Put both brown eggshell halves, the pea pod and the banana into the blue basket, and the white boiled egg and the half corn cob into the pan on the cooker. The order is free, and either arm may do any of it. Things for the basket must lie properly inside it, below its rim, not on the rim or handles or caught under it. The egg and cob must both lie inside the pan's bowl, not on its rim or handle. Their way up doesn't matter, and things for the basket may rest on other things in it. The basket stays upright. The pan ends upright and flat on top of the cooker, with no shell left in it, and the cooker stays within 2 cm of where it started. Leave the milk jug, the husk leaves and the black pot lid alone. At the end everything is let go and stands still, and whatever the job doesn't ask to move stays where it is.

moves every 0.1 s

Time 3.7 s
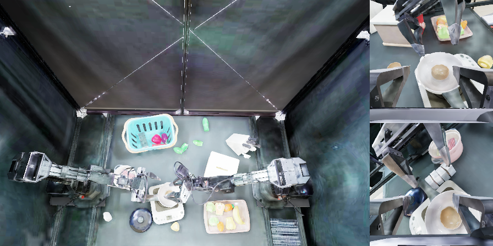C566 R487780293415552498469446422062 L480777293590542494509495599062

R502499499495502498483
R503498497489504495483
R507495494484505493490
R508490492482506493500
R511484488482507493500
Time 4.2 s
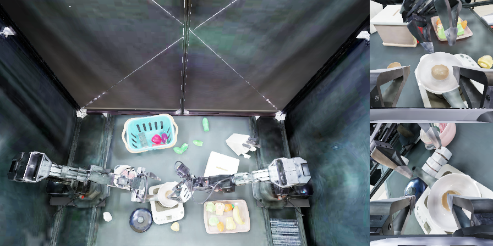C566 R492783290421561492456436437045 L480777293590542494509495599062

R515484485483507492500
R521485482486506490500
R526485478487505490500
R531488476488505489500 L509494493499500503500
R536492478489505488500 L519488486498501505500
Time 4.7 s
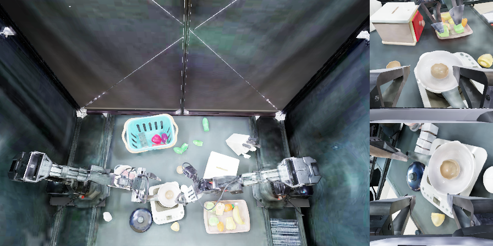C566 R503780282432572486437433461045 L481777292589545494510495599062

R529495483493503491500 L521484486498501504500
R531498486495503491500 L521480488497499504500
R536499487495505490500 L522476488496497505500
R537499487495505491500 L522475487497498506500
R538501489496505491500 L517475490497496506500
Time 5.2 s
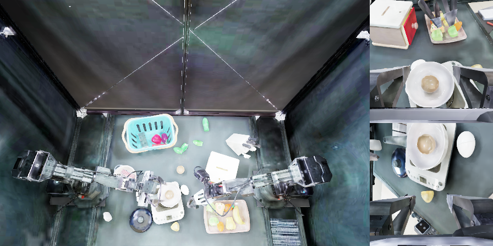C566 R519780277442580484424440475045 L489771286584554492509501600062

R540502491496505490500 L514474493498495506500
R540502493497505490500 L511475496499495506500
R541504495498505491500 L506476499498494507500
R542506497499505491500 L502476501497492508500
R540507498499505491500 L500476501496492507500
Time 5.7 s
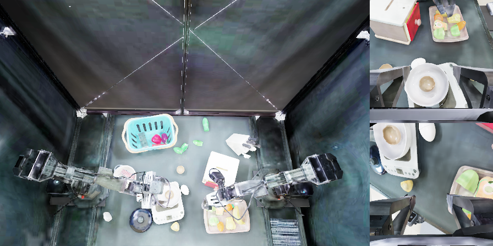C566 R536781275453587485414451487045 L491765285576565499499503600062

R540508500500505491500 L496479503496492508500
R541509502500506491500 L493480506497491508500
R540510502500505492500 L492481507497491508500
R540512503501505492500 L491484507498491508500
R541514504502505491500 L490486508498491508500
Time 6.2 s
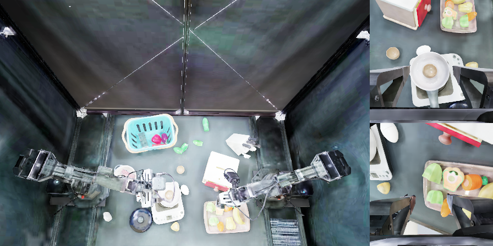C566 R554785275462592488408461497045 L486762289563577506486504599062

R539514504502504491500 L489490508498491508500
R538517504503504490500 L491494508498491509500
R539520503504503488500 L492498508499492510500
R537521502505502488500 L494500508499492510500
R533522498506500487500 L496507508500491512500
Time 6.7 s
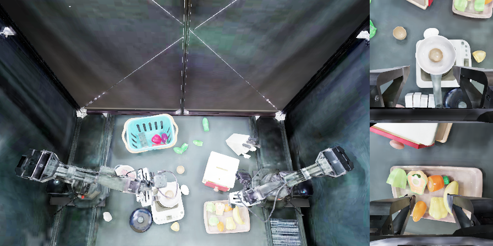C566 R570791276475597494403475503045 L481765291547587511475501597062

R528523495508498486500 L497512508501490515500
R518517496506498490500 L501517506501492516500
R510510499504498494500 L505516504501493513500
R505506501502499497500 L506513504501494510500
R503504502 L506505504501495506500
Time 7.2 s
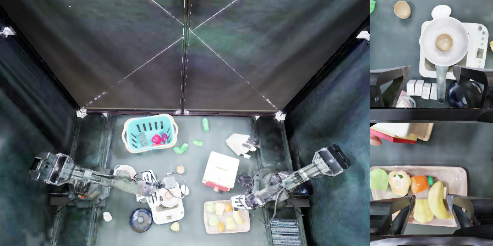C566 R575794275483599498401483500045 L481776292525595517469492595062

R503504501 L507502503500496503500
R503504501 L508501503500497502500
R503503501 L508501503500497502500
L508500503500497502500
L508499503500497501500
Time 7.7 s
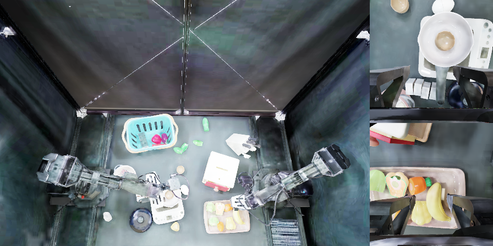C566 R575795275485599499401485500045 L482780292517597518468488594062

L507499503501497501500
L507499503501497501500
L507497503
L506493502500497498500
L506491503500497497500
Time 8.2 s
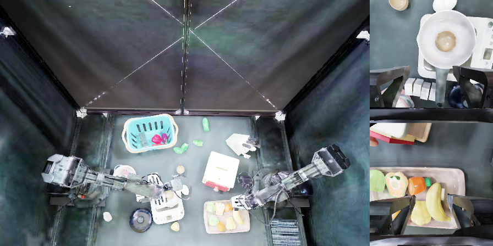C566 R575795275485599499401485500045 L483783292513597519467486593062

L505492502500498497500
L505492503500498497500
L505491502500498497500
L504493502
L502494502
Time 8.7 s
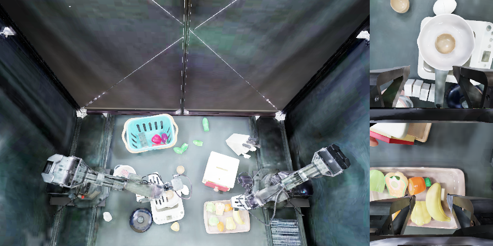C566 R575795275485599499401485500045 L484782292515597519466486593062

L501495502
L501496502
L500497501
L500497501
L500498500
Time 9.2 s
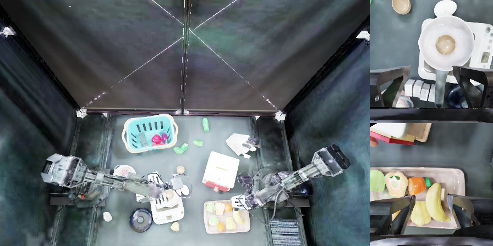C566 R575795275485599499401485500045 L484780292515597519465487593062

hold
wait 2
L509505494495501499500
L518510488490502499500
L522521486490502499500
L520531487492501500500
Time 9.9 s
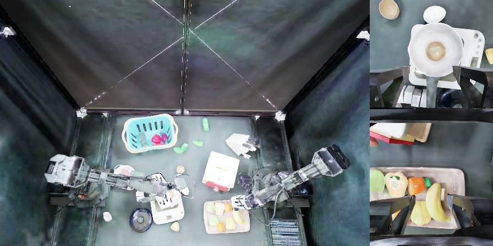C566 R575795275485599499401485500045 L489783289518598510465496594062

R499509489 L513536492495501501500
R499518478 L508538495
R498522474 L503541499
R498523477 L500542499
R497523487 L498536500
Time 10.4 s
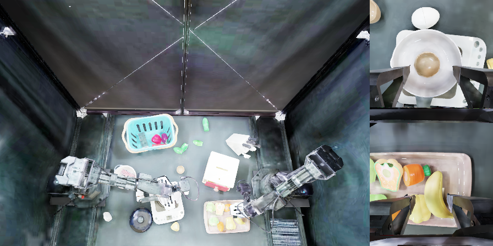C566 R575803267486599499401486499045 L494796287519598507466500594062

R497524493 L496530500
R497520498 L495521500
R498518499 L495515500
R499510500 L494511501
R499504500 L494511501
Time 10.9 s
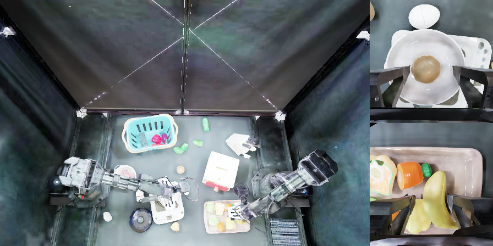C566 R574810266485599499401485498045 L494799287520598507466500594062

L494511501
L494511500501501503500
R501501501500501500491 L496508500500501502487
R500500501500501500491 L497504499500501501487
R500500501500501500494 L499502499500500500492
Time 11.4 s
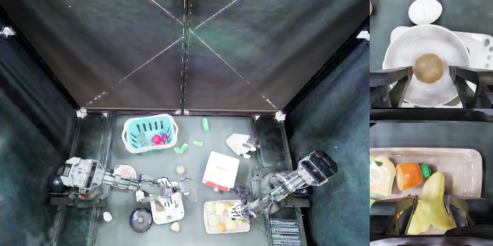C566 R574811266486599499401485499037 L493802288518598507466499594050

hold
hold
hold
hold
R500500500500500500480 L500500500500500500479
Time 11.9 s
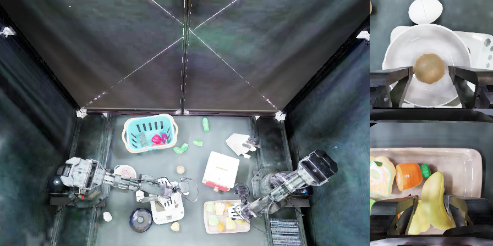C566 R574811266486599499401486499033 L493802288517598507467499594046

R500500500500500500480 L500500500500500500479
R500500500500500500487 L500500500500500500487
R500500500500500500488 L500500500500500500487
R500500500500500500488 L500500500500500500487
R500500500500500500488
R501489500 L499489500
R502479500 L499478500
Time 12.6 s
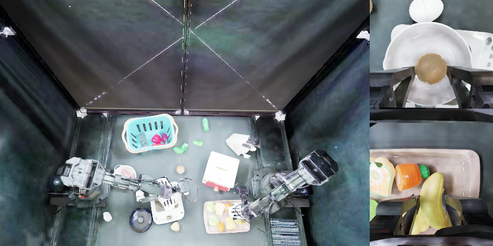C566 R575809266486599499401486500028 L492802288516598507466498594042

R501466499 L499464499
R499458497 L503451498
R498469496 L505460498499500497490
R497483496 L505475498499501497490
R497492495 L505486498499501497490
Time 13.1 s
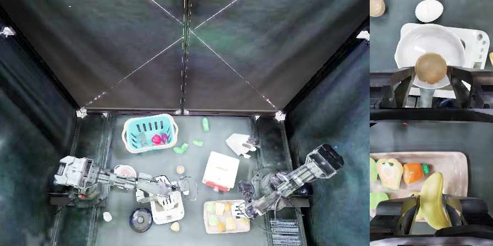C566 R576799267487599500401487501028 L491793288514599508466498594042

R496494495 L505488498500501497490
R496495495 L505488498499500497490
R496495495 L506488498499500496490
R496496496 L504491498500500497490
R498498497 L503494499
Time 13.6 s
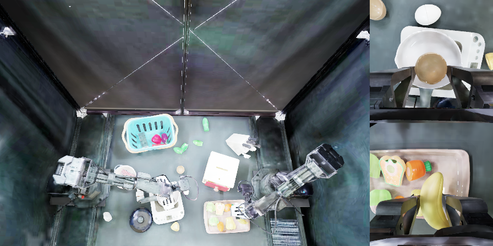C566 R575798266486599499401486500028 L492790288516598507466499594042

R499499498 L501497499
hold
hold
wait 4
R493487507
R486473515500499501490
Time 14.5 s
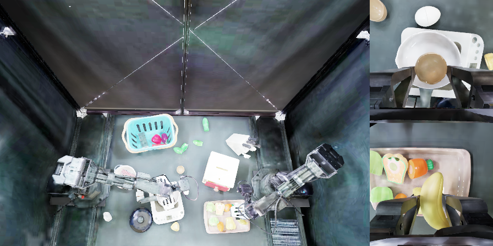C566 R574795267486599499401485498028 L492789288517598508466499594042

R477461524499499502490
R473457528499499503490
R471458532499499503490
R470459533499499503490
R468462536500499504490
